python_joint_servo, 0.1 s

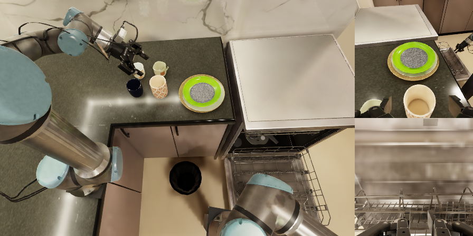R joints -29 5 88 -159 -63 -134, 120 -756 344, 55 20 -81, -33 94 1, 30. L joints -73 -93 -117 -76 48 -67, 502 205 1045, 11 -69 -72, -99 -16 0, 87. Camera 33 -155 1662, 40 21 -89, 33 -94 -7
right.servo_j([-0.499, 0.095, 1.542, -2.780, -1.092, -2.331])
right.gripper.move(0.030)
left.servo_j([-1.280, -1.624, -2.035, -1.333, 0.838, -1.161])
left.gripper.move(0.087)

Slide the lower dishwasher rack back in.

right.servo_j([-0.509, 0.123, 1.527, -2.794, -1.093, -2.358])
left.gripper.move(0.088)
